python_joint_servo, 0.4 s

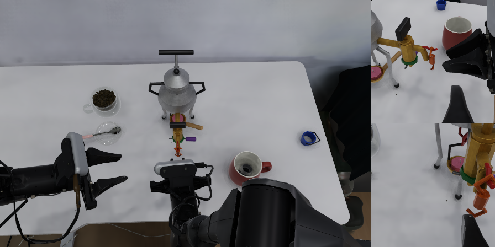R joints 74 133 -53 79 -58 -17, 271 4 154, 87 8 -48, 9 -100 0, 23. L joints 7 96 -17 84 -62 -15, 222 133 260, 28 -86 -42, -95 -31 0, 43. Camera -1 0 850, 49 -2 -87, -4 -100 1
right.servo_j([1.286, 2.315, -0.919, 1.375, -1.020, -0.294])
right.gripper.move(0.023)
left.servo_j([0.122, 1.678, -0.298, 1.467, -1.086, -0.254])
left.gripper.move(0.043)

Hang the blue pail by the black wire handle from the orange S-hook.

right.servo_j([1.188, 2.106, -0.848, 1.410, -0.892, -0.209])
right.gripper.move(0.032)
